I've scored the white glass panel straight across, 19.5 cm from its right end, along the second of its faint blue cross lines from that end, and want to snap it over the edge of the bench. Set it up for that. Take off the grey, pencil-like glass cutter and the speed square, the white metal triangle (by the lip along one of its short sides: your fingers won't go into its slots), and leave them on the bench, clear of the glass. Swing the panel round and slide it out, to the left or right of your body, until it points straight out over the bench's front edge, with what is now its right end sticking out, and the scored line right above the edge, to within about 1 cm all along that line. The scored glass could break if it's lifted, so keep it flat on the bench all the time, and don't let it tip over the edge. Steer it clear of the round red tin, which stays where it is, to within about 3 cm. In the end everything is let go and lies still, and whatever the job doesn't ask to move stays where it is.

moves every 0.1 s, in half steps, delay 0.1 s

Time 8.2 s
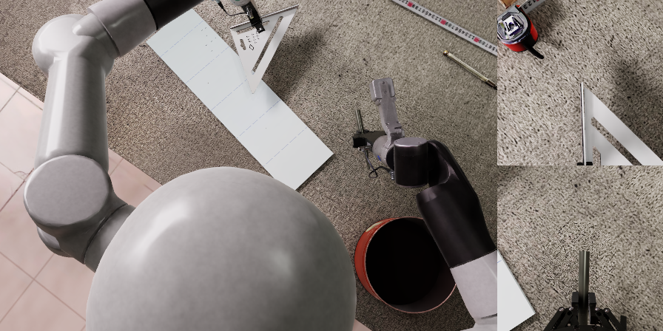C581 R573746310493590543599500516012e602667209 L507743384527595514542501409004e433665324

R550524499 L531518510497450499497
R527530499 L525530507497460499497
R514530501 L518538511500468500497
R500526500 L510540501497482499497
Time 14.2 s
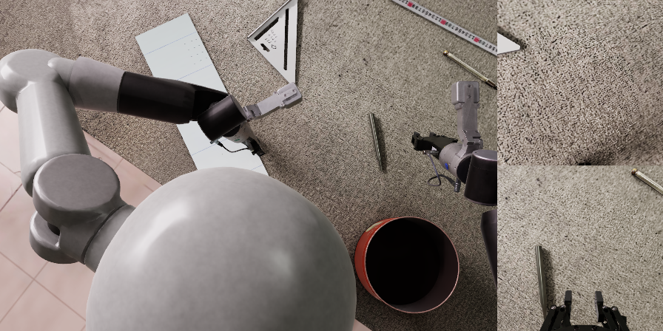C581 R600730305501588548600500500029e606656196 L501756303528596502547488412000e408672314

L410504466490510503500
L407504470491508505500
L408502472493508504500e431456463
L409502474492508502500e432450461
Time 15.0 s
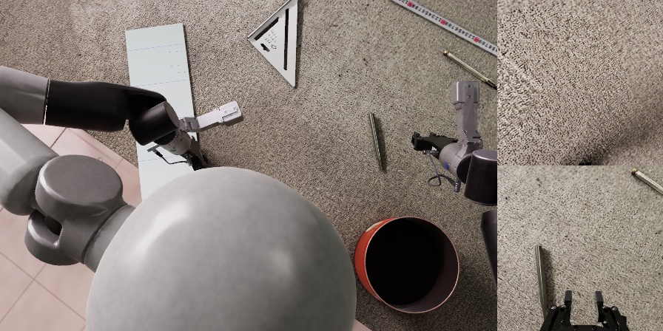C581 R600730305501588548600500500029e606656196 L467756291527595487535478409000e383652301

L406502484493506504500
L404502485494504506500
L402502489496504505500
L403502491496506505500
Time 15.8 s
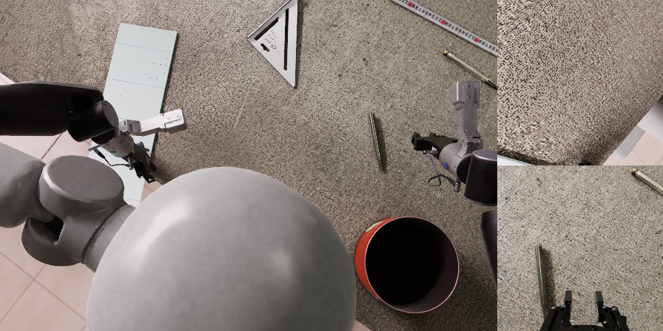C581 R600730305501588548600500500029e606656196 L437756287524595478528472408000e375631289

L474502503
L488502502
L495500503
L495500503
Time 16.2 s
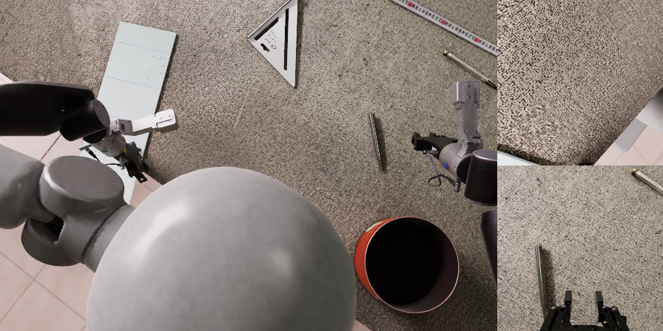C581 R600730305501588548600500500029e606656196 L434756287523595478528472408000e375629288

L495500503
L495500503
L495500503
L495500503
L497500502
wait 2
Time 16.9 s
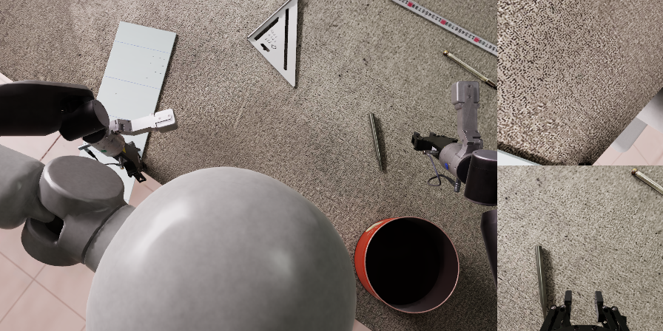C581 R600730305501588548600500500029e606656196 L434756287523595478528472408000e375629288

hold
L490502506498502501500
L481502506
L465502515498502501500
L455502519498504501500
L441502529499504503500
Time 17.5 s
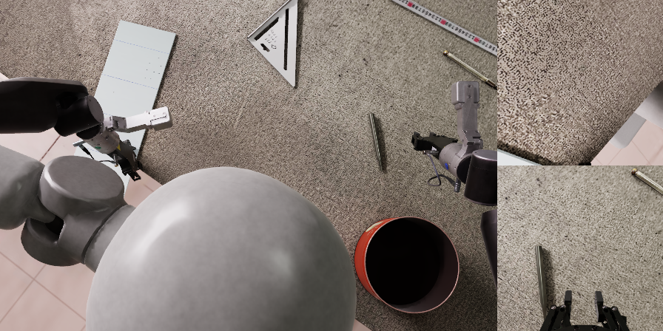C581 R600730305501588548600500500029e606656196 L428756289523594476525470408000e375627287

L431502532498504504500
L423502539498504504500
L500500500500500500500
L500500500500500500500
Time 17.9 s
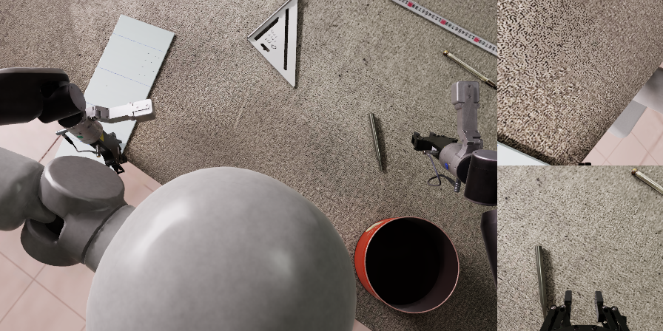C581 R600730305501588548600500500029e606656196 L419756294520595475525470408000e375625286

L514496485494504494500
L497500502
hold
hold
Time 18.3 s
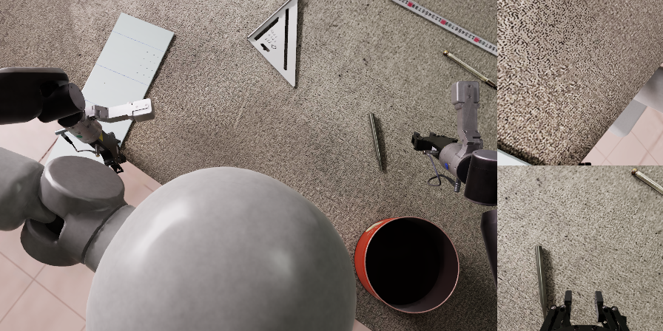C581 R600730305501588548600500500029e606656196 L420755292522594472523467408000e375625286

hold
L495502482505500504500
L484504468510498510500
L482506464506498510500
L487510477505498509500
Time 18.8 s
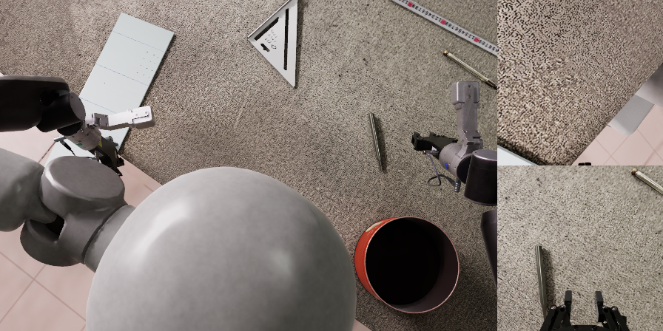C581 R600730305501588548600500500029e606656196 L418756289517596478525474407000e375623285

L487506494503498505500
L482504496
L471504505498500504500
L460504511499502507500
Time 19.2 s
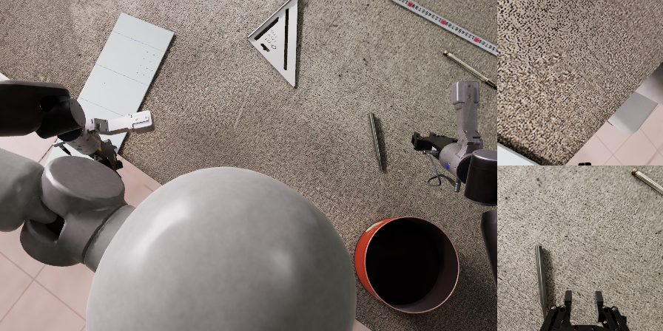C581 R600730305501588548600500500029e606656196 L417757289517596479525475407000e375623285

L452506521500502509500
L500500500500500500500
L500500500500500500500
L509504495
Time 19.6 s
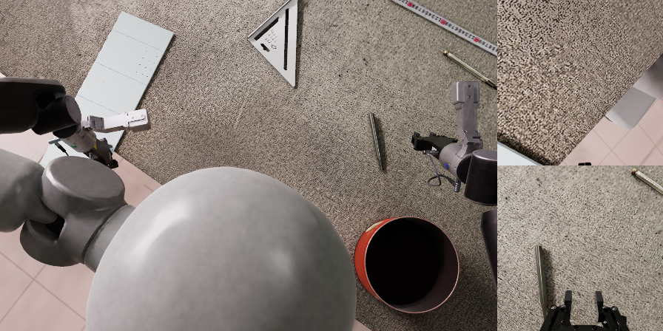C581 R600730305501588548600500500029e606656196 L415756290516596478525474407000e375622284

L508502493
L508500493
L502500496
L502500496
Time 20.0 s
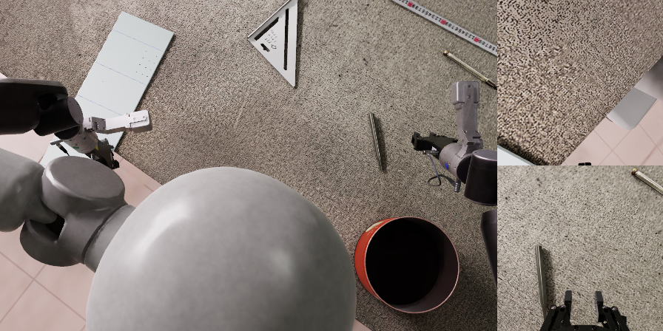C581 R600730305501588548600500500029e606656196 L416757289516596478525475407000e375621283

L497478483501490502500
L492458470500480504500
L483458462501466506540
L478468462503454510540
L473478456501450511540
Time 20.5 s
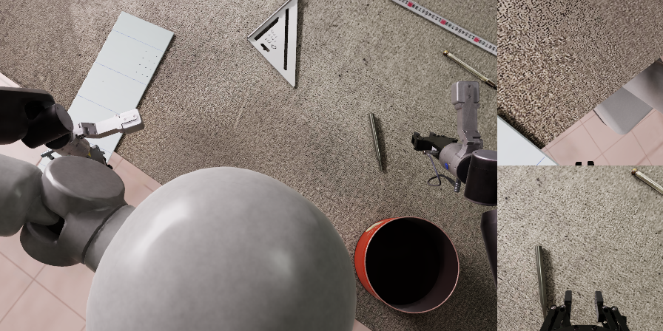C581 R600730305501588548600500500029e606656196 L412750283515597483547478415027e376613278

L473486456500450509540
L468494456503450510529e514468488
L468496456503450510517e515472498
L465498446500450512505
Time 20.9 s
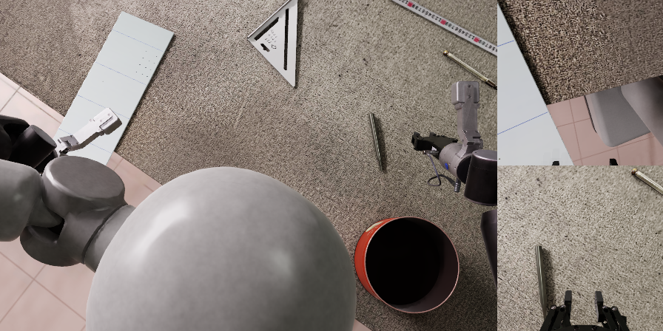C581 R600730305501588548600500500029e606656196 L406748275514599491576484437068e378607274

L464498449500450512500
L467498450499450510500e513490523
L463498447499450510500
L468502447501450511500
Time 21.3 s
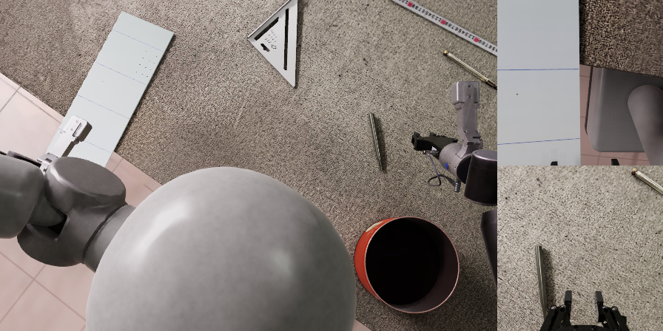C581 R600730305501588548600500500029e606656196 L399748266508600497595491469068e380605277

L470506451501450511500e499516526
L476512454500450509500e496530537
L469516446499454510500
L476516454499474505500
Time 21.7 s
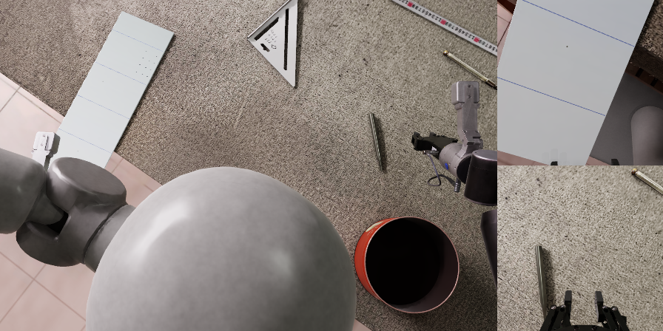C581 R600730305501588548600500500029e606656196 L392750257501600500600499505068e379609281

L485518465498492501500
L493512483e500530532
L500504496e504518528
L501500495
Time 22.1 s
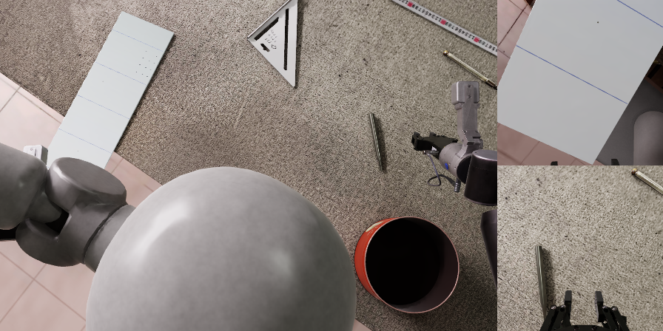C581 R600730305501588548600500500029e606656196 L390752254501600500600499508068e378614284

hold
hold
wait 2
L498514504
L494526510502502499500
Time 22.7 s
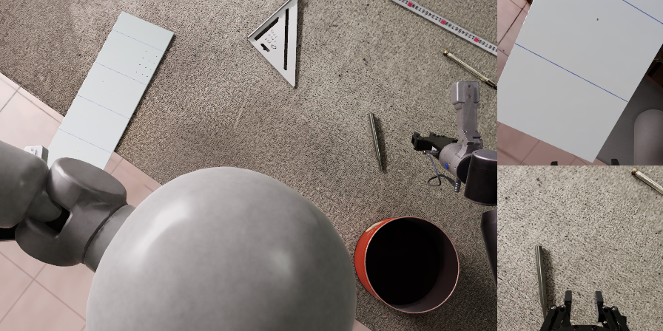C581 R600730305501588548600500500029e606656196 L390753253500600499600500508068e378615285

L495524515
L497516511
L496508514e504506511
L496504516e506498510
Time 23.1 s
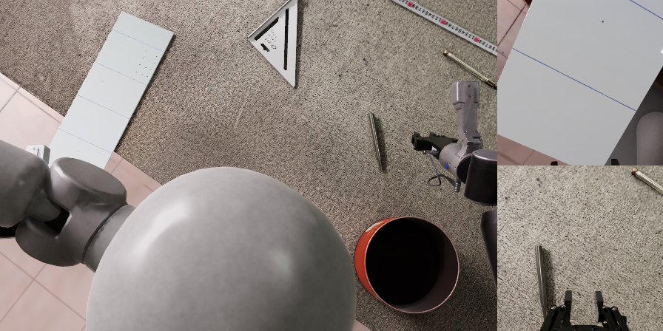C581 R600730305501588548600500500029e606656196 L389756256501600501600499508068e377618286

L486500515498504501500
L479498516498506501500
L473498522501508502500
L470500524503510501500
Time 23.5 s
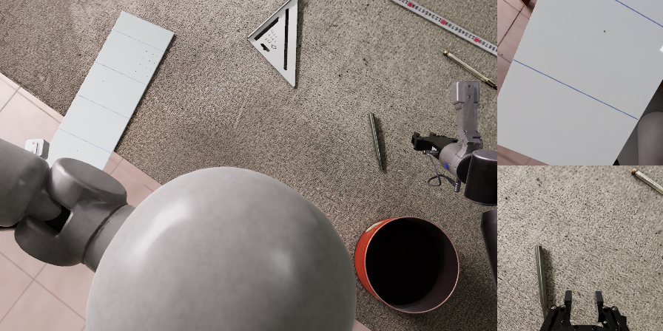C581 R600730305501588548600500500029e606656196 L386756259501600499600499504069e378617287

L469500527503510501500
L469498527501510502500e509492511
L469498527501510502500e510494513
L472500523501508502500
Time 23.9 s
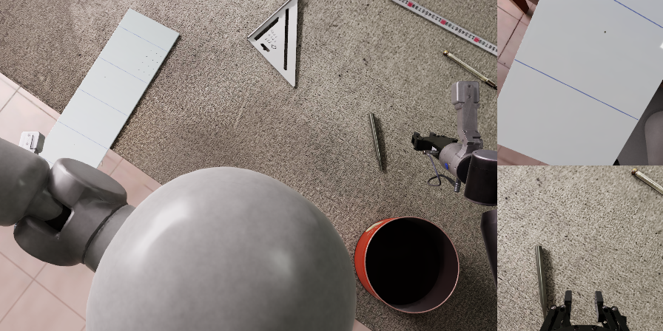C581 R600730305501588548600500500029e606656196 L381756263501600500600499497069e379615288

L481500515
L483498514500504500500
L483498514500506500500
L482498517501506502500
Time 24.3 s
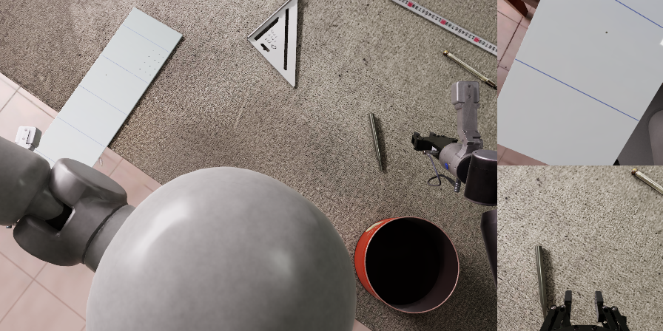C581 R600730305501588548600500500029e606656196 L378756266501600500600499494069e380614289

L487500514
L490500510e505502513
L490500510503504501500e506502515
L489500509
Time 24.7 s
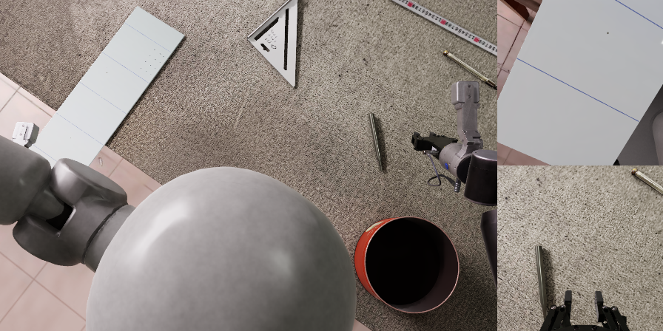C581 R600730305501588548600500500029e606656196 L376756268501600500600499492069e380614289

L488500511
L492500509
L494498506
L496498505
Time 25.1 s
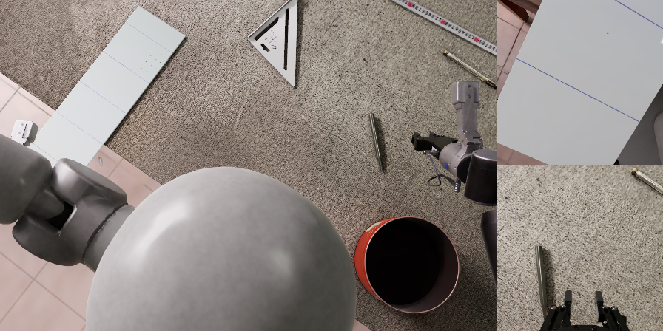C581 R600730305501588548600500500029e606656196 L375757268501600500600499491069e381614290

L498498504
L498500504
L498500504
L498500504
L498500504
L498500504
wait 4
L501498493
L502498483
L500482468
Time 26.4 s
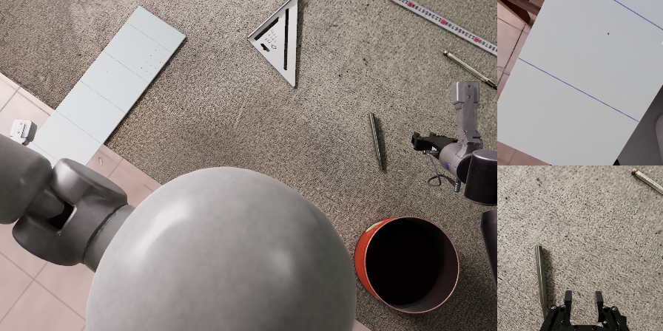C581 R600730305501588548600500500029e606656196 L374756269500600502600500491069e381613290

L499464457
L489446460
L481436467e533460513
L480444477e534466520
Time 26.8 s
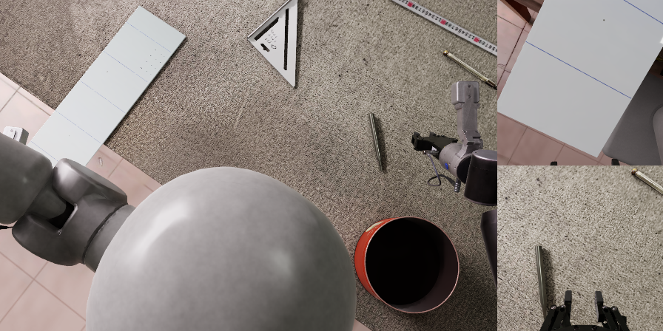C581 R600730305501588548600500500029e606656196 L373747263501600502600499491069e384609290

L485454481
L496476489
L500492491
L505498493
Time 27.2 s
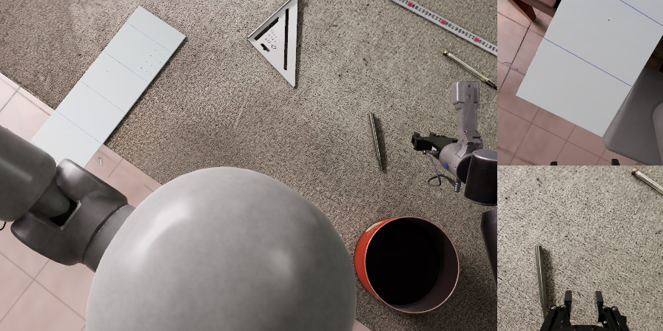C581 R600730305501588548600500500029e606656196 L370742262500600501600500491069e388605292

L505498493
L505498493
L505500493
L505500493
L501500495
L501500495
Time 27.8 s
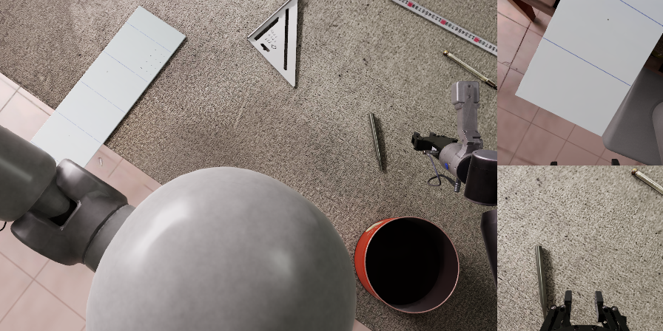C581 R600730305501588548600500500029e606656196 L371741261501600501600500491069e388605292

L501500495
L501500495
L501500495
hold
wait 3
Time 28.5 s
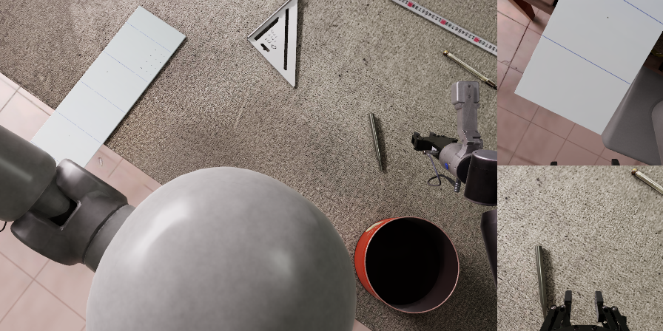C581 R600730305501588548600500500029e606656196 L371741261501600501600499491069e388605292

hold
hold
hold
hold
